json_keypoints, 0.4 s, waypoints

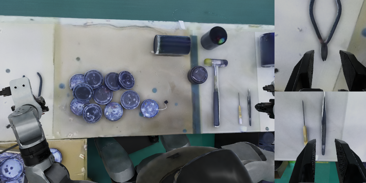R 39 -393 69, 11 -2 -99, -33 -94 -2, 25. L 315 287 57, 33 -5 -94, -8 -100 2, 35. Camera 212 137 863, 3 -18 -98, -35 -92 16
{"right": {"points": [25.5, -390.9, 187.8, 46.6, -371.6, 69.1, 31.6, -414.2, 68.1]}, "left": {"points": [275.2, 292.8, 170.6, 312.6, 260.0, 58.0, 316.9, 314.6, 56.8]}}

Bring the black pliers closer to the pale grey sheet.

{"right": {"points": [25.5, -390.9, 187.8, 46.7, -371.1, 69.1, 31.5, -414.5, 68.1]}, "left": {"points": [280.0, 292.0, 122.7, 315.0, 261.7, 8.8, 319.8, 315.0, 8.7]}}
